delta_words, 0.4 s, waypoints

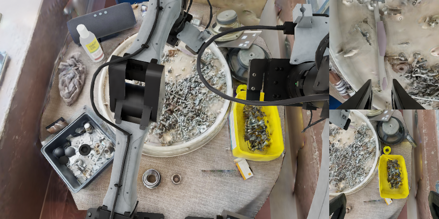R 188 401 199, 4 88 47, 100 -1 -7, 98. L 7 648 475, 4 98 19, -54 19 -82, 26. Camera 718, -4 93 35, 100 4 0

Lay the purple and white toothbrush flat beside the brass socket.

R right 0 tipaway 0 L right 10 down 11 away 5 tipaway 0 close 1
